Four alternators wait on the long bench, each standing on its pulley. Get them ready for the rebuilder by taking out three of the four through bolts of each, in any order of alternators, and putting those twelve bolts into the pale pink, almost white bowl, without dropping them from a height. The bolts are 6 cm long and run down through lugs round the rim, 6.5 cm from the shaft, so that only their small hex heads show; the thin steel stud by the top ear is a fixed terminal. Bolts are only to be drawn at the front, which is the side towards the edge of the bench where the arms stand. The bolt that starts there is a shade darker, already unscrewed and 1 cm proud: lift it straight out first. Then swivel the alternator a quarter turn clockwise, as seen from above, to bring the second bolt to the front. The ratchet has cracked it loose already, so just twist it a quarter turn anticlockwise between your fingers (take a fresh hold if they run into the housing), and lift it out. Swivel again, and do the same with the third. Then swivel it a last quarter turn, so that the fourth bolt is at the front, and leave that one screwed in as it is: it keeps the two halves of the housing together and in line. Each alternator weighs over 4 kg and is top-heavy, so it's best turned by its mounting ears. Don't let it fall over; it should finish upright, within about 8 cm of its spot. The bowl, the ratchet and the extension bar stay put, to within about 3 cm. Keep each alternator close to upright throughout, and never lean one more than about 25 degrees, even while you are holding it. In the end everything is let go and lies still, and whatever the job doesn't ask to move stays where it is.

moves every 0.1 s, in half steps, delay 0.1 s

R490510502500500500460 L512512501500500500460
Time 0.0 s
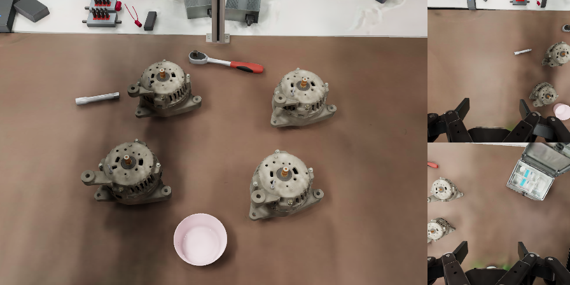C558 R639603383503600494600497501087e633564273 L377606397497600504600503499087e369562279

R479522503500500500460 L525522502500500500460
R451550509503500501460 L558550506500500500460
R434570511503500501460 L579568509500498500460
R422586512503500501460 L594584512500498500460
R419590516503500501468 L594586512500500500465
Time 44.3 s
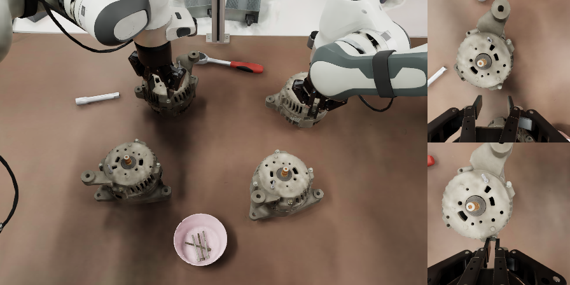C558 R562700395500600500593500464012e613582300 L469692405500600499589499455049e391597319

hold
L500496504
L498496505
L498496505
L498496505
L500496504
L500496504
L500496504
L500496504
L500496504
L498496505
L499498503
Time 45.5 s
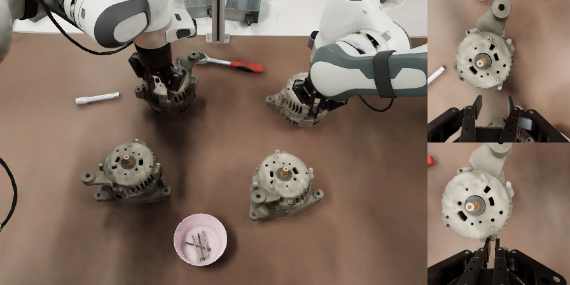C558 R562700395500600500593500464012e613582299 L469692405501600499590499455049e391597319

hold
hold
hold
R498500501500500500488 L500504500500498500464
R499500503500500500488 L502506499500496500464
R499500503500500500490 L509516496500494500468
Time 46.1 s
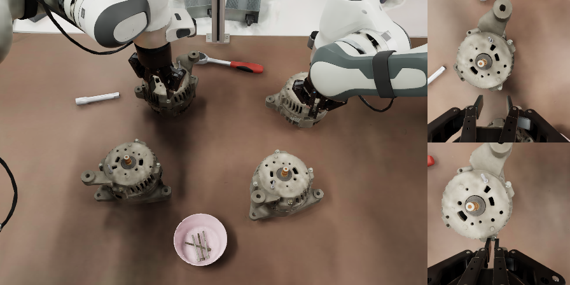C558 R562700395500600500593500464008e613582299 L469693405500600499590499457036e392598319

R499500503500502500492 L514524496500490500477
R499500503500492500492 L512532497500492500486
R501500502500482500492 L506530499
R504500503500450500492 L503524501
R505500502500424500492 L501520502
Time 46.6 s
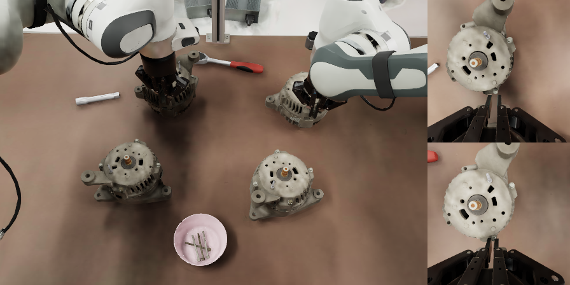C558 R563700394501600500599499483008e614582300 L470699404500600499592499461013e393599319

R506500504499418503492 L501514502
R506500504499418503492 L501510502
R503500505499444503492 L501504502
R500500504500472500492
R499500503500488500492
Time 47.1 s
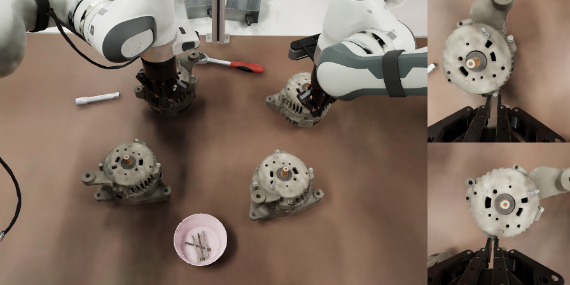C558 R564700395500600500592500540008e617583301 L470701404500600499592499461013e393600320

hold
hold
hold
hold
hold
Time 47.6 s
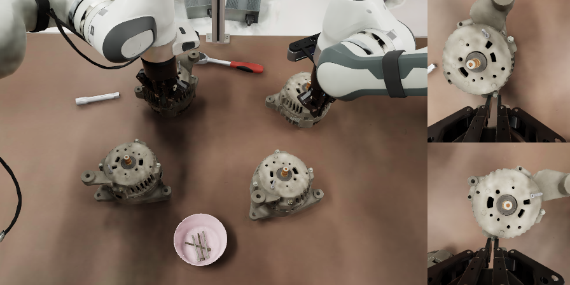C558 R564700395500600500591500541008e618583301 L471701404500600500592499461013e393600320

hold
hold
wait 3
R498500501500500500514 L500500500500498500487
R498500501500500500505 L500500500500500500487
R498500501500504500505 L500500500500500500491
